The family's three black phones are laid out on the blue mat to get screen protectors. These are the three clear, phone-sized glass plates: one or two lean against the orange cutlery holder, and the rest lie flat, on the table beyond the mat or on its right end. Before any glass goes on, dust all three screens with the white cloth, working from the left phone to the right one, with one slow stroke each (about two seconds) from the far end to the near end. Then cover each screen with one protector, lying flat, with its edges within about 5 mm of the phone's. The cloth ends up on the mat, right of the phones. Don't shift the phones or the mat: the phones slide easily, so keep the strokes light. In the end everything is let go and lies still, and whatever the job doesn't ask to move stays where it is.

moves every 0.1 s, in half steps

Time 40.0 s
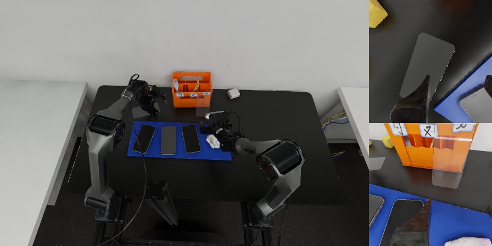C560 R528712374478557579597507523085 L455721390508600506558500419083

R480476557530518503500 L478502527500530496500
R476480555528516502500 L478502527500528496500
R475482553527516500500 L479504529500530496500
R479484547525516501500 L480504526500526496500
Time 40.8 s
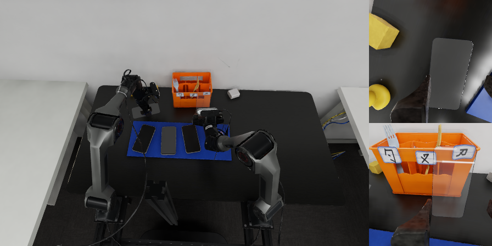C560 R523710387492538592600501508085 L450722398511599506535501406083

R489488519512506501500 L491500509500510496500
R489488519512506501500 L493500508500510496500
R488488520512506501500 L491500509500510496500
R488488520512506501500 L491500509500510496500
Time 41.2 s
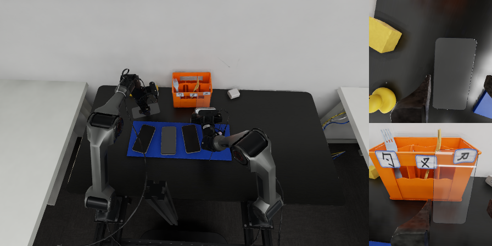C560 R522710389496533594600500504085 L449723400512599506529502404083

R489488514509504500500 L494500505498506496500
R492490511505502502500 L496500502
R493490508
R494490505
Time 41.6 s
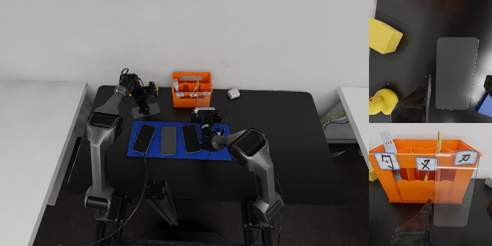C560 R522710390498532595600500503085 L448723401513599506528502404083

R494490505
R494490505
R494490505
R496494504
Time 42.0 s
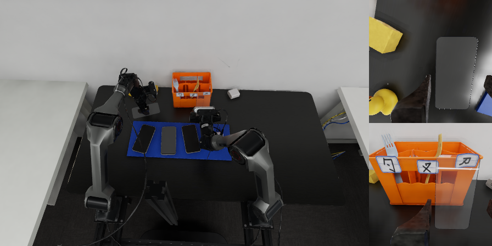C560 R521709391497531595600501503085 L448723401514599505528501404083

hold
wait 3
R500502504 L499504498
R502502508502500499500 L499508498
R502504517 L499518498
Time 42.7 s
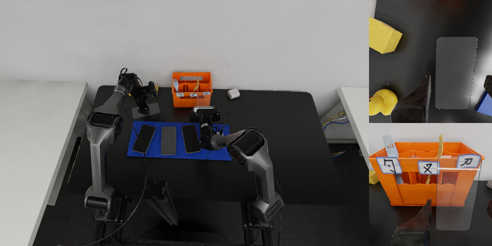C560 R521709392497530595600501503085 L448723400514599505527501404083

R500506522502502499500 L499526494
R500504522 L499528494
R504504521 L499526498
R505506520 L500522500
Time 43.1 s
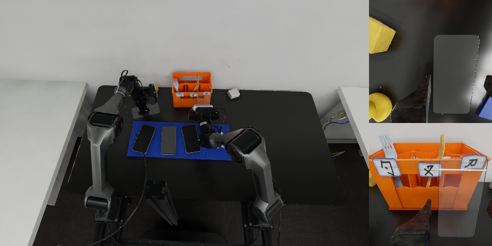C560 R520710395498529596600501501085 L448726399514599504527500404083

R505506520502500499500 L500522500
R502506517 L500520500
R500506513 L500520500
R500504513 L500518500
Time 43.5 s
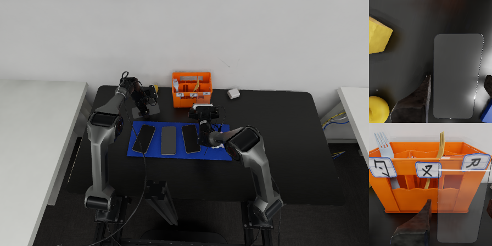C560 R520711397499529596600501501085 L448729399514599504527500404083

R501502511 L500514500
R501502506 L502510499
R502502504 L502508499
L501508497
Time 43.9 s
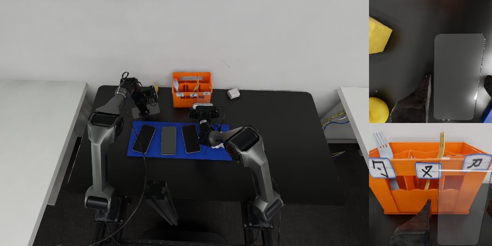C560 R520711398499528596600501501085 L448729399514599504527500404083

R502500504500498500478 L501508497500498500480
R502500504500498500478 L500508500500498500480
R501502502500498500489 L499508498500498500490
R500502500497500499495 L501508497500500500495
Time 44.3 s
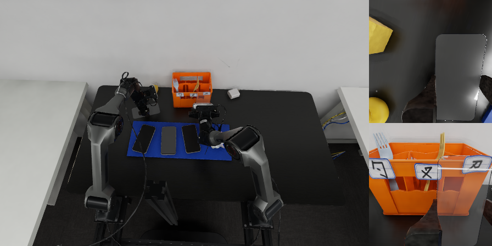C560 R521711398498528596600500502068 L448729400515599505528500404068

R500502500498500501495 L499508498500500500495
R499502498498500501495 L499508498498500501495
R500502500498500501505 L499506498498500501505
L499506498
L499506498
L499506498
L500506500
L500506500
L500506500
L499506498
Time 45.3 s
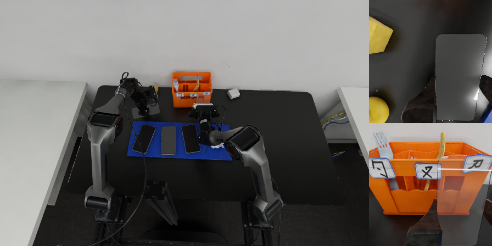C560 R521711398498528596600500502068 L448729400515599505528501404068

R501494493 L499506498
R501486488 L499506498
R500470478498500501500 L500506500
R501456466499498503500 L500506500
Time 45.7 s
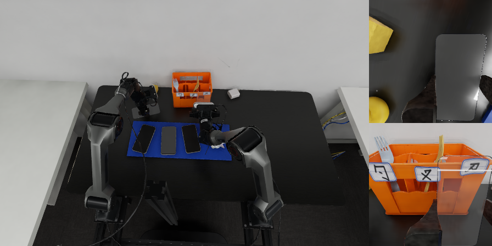C560 R521709397498530595600502502068 L448729400515599505528501404068

R495456460491490509500 L501506497
R489462456485484514500 L499506498
R482474455477478521500 L499496498
R479480454474474524500 L499488498
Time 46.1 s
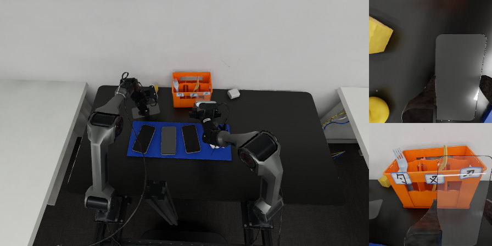C560 R518702390486538591599512510068 L448729400515599505528501404068

R479488454470474524500 L501474493498494501500
R478492453466476522500 L501460484496488502500
R478498448462476517500 L503454470496476502500
R477504446460478514500 L500450455497466504500
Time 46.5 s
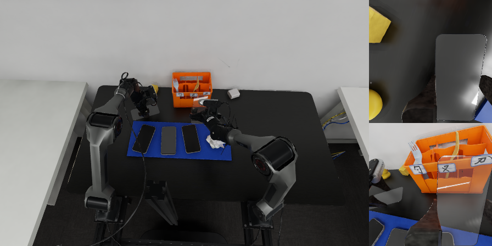C560 R515701382468553578594529519068 L447728396513599503537498407068

R477510446457478508500 L504452446499458503500
R477510451456480502500 L508456445502454504500
R474508457464482500500 L509460446504452503500
R485506470474490493500 L506466468505466502500
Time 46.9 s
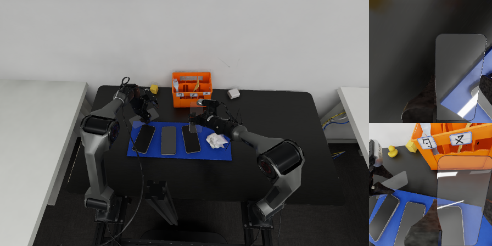C560 R511704374459570559591537521068 L448725385510600502559496419068

R486510469471492488500 L506466468505466502500
R487518466468492480500 L504468460508462503500
R481528458464488478500 L507468447508454503500
R478540453463490472500 L507470443510452502500
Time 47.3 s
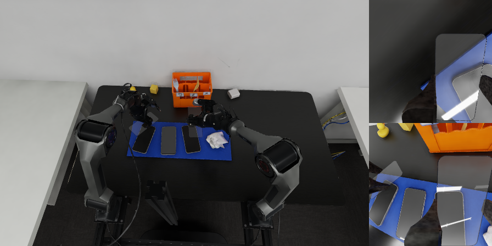C560 R509707369464583542593531518068 L448723376507600504575498434068

R479546454463492467500 L509472442511450499500
R481548458468494463500 L509476442512450496500
R486546463475496463500 L509478446512454496500
R491536473483496471500 L507478465510466497500
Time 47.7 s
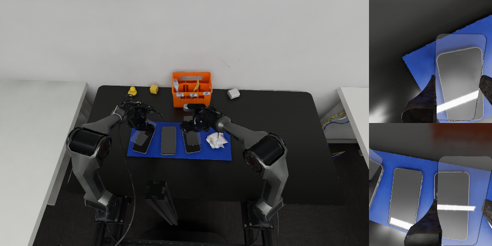C560 R507714362481595524597516516068 L449723364504600508590499457068

R492532479487498475500 L505482475510474497500
R492530484489498479500 L505484479510478497500
R490528485493498481500 L506486481510480497500
R491522487495498485500 L505484488510484497500
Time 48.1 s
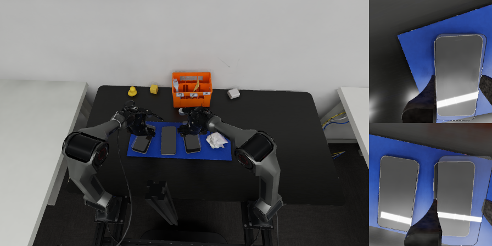C560 R506719359492598517599505516068 L449724358504599510595500469068

R494520492497498490500 L505486497510490497500
R494518496498498492500 L505488502508494498500
R494520496499498494500 L506490504508496498500
R492516497 L504488504508496498500
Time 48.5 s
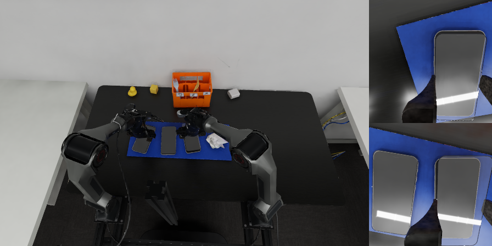C560 R506721358496599516599501516068 L449725357504599512596500473068

R495514498 L504490504506498499500
R494514501 L503494505506500499500
R494512501 L503494505
R496512500 L503494505
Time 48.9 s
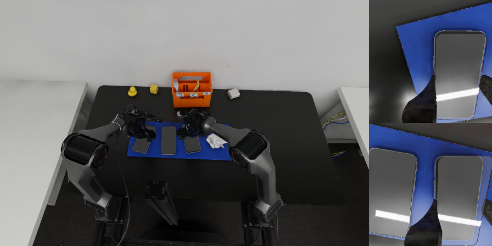C560 R506723358497599515599500516068 L450725357504599513597499474068

R496508500 L503492505
R496506500 L503492505
R494506501 L503492505
R494506501 L503492505
R496506500 L503492505
R496504500 L503492505
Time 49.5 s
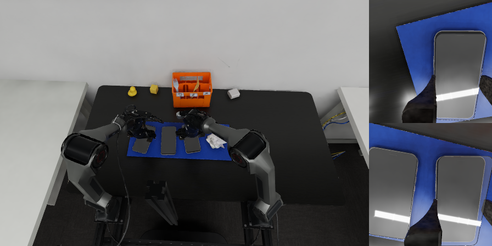C560 R505723358497599516599500517068 L450725357504599513597500474068

L503494505
L503494505
L503494505
L502494504
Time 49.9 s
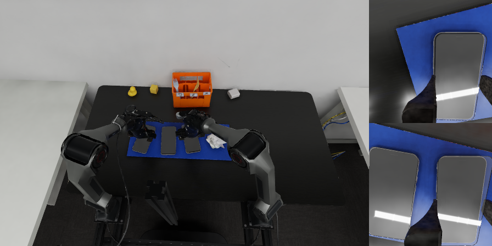C560 R505724358497599516598500517068 L450725358504599514596500473068

L501496502
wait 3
L497498499
L496498500
L496498500
L496500500
R500500500500500500516
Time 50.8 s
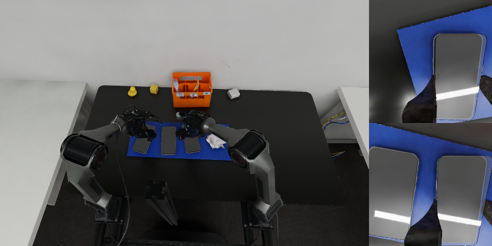C560 R505724358497599516598500517071 L450725358504599515596500473068

R500500500500500500516
R500500500500500500509
hold
hold
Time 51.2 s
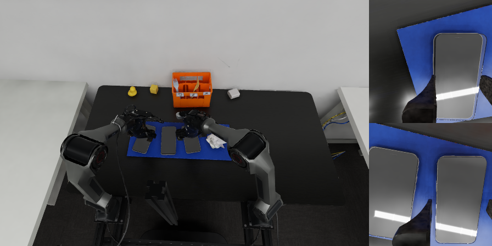C560 R505724358497599516598500517083 L450725358504599515596500473068

hold
R500494500 L500500500500498500516
R500488500 L500500500500498500516
R510470493 L500492500500498500510
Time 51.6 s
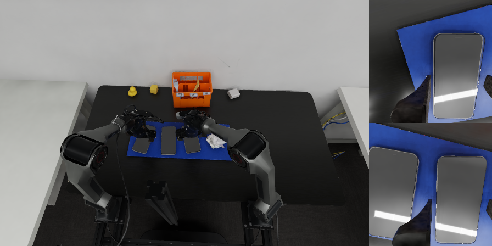C560 R505723358497599516598500517083 L450725358504599515596500473083

R518454486503500501500 L500486500
R538440469505500502500 L495464489504498498500
R558436455508500503500 L491448478505498497500
R561450456507498501500 L486448467507498496500
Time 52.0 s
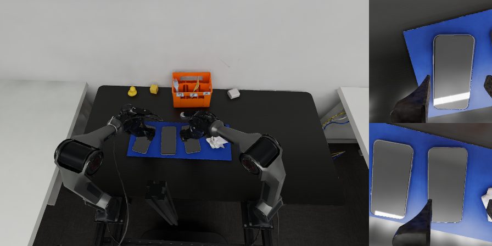C560 R511715352496598519598501518083 L449718357505598518596500473083

R548464467507498501500 L484464459505498497500
R534476478508500503500 L484478459504500498500
R526480485505500502500 L486486467
R521482489 L488490472502500499500
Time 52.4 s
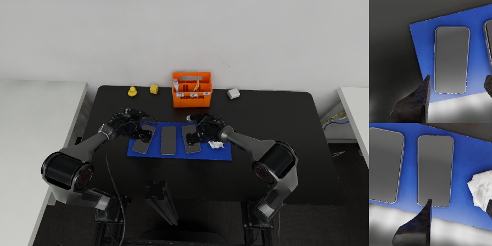C560 R517712347496598521598500519083 L447712352507597522596499474083

R515486495504502503500 L492494479
R516488496 L494498479
R516490496 L492500479500498500500
R516488496505500502500 L492500479
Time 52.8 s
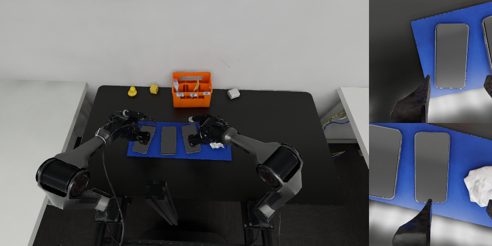C560 R519711345495598522598501519083 L446711350507597523596499474083

R516488496 L491500478499498498500
R514490497 L493500481
R509492500 L495502485
R506492504 L499504489
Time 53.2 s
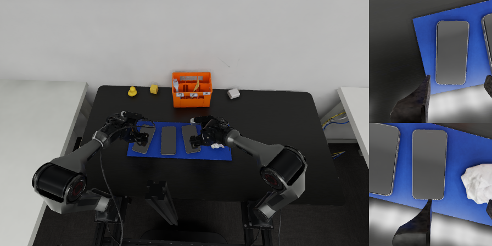C560 R520711344495597523598500520083 L445710348507597524597499474083

R503492505 L500506491
R503492505 L500508491
R503492505 L500508491
R503492505 L500506491
R503492505 L500504496
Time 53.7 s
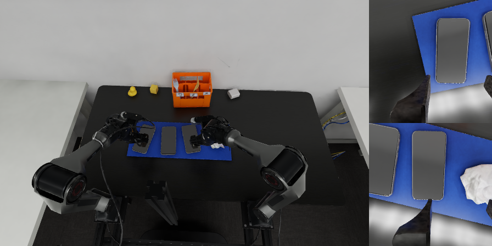C560 R521710344495597523598501519083 L445710347507597523597499474083

R502494504
hold
hold
hold
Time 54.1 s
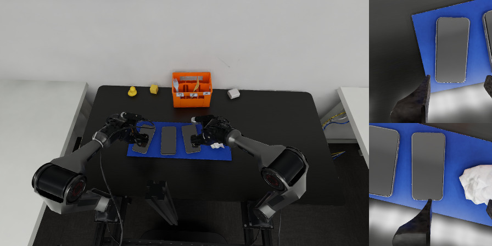C560 R521710345495597524598501519083 L445710347508597523597498474083

hold
hold
hold
hold
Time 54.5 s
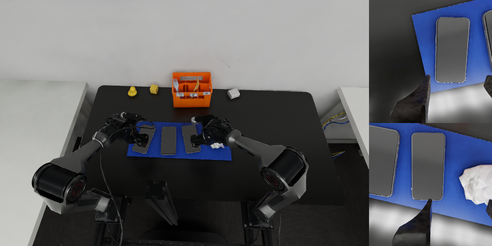C560 R521710345495597524598501519083 L445710347508597523597498474083

hold
hold
hold
hold
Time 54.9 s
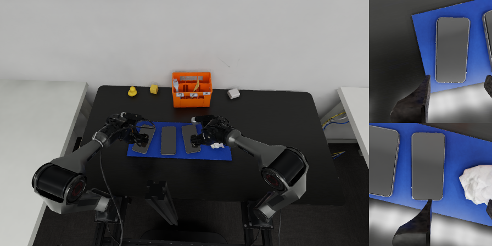C560 R521710345495597524598501519083 L445710347508597523597499474083

hold
hold
hold
hold
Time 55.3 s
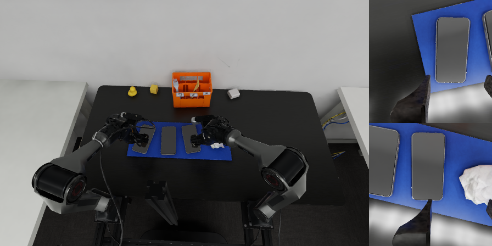C560 R521710345495597524598501519083 L445710347508597523597499474083

done
